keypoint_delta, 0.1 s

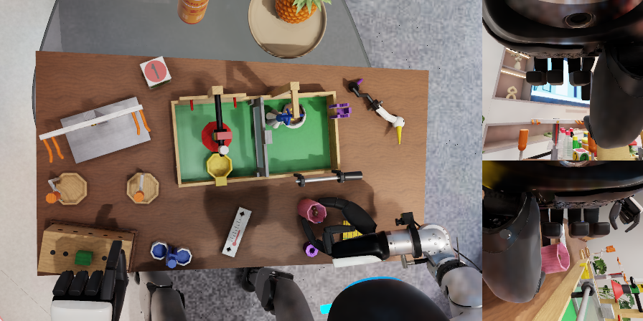R 310 834 -150, -64 51 57, 67 1 74, 39, tips -30 -69 207, -29 -125 216, -11 -72 124, 12 -75 124, 33 -86 130. L -72 670 -171, 27 49 83, 0 -86 51, 30, tips 3 80 199, 4 127 207, 10 76 122, 32 81 120, 54 87 122. Camera 1016, 18 98 -5, 98 -18 0

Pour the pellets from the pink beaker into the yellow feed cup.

R498500501526499530474498471i500500500r500500500 L500500500500500500500500500t500501500i500499500
